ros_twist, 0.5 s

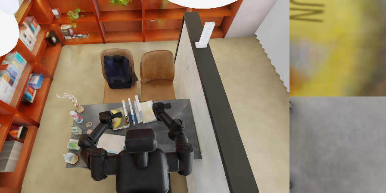R 524 -149 -10, 5 0 -100, -98 -19 -5, 106. L 446 305 -7, 0 0 -100, -98 -20 0, 106. Camera -109 -29 1480, 49 0 -87, -5 -100 -2

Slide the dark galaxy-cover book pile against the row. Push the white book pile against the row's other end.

right_twist: {linear: {x: -0.006, y: 0.028, z: 0.000}, angular: {x: 0.00, y: 0.00, z: 0.00}}
right_gripper: {position: 0.107}
left_twist: {linear: {x: 0.007, y: -0.029, z: -0.001}, angular: {x: 0.00, y: 0.00, z: 0.00}}
left_gripper: {position: 0.107}
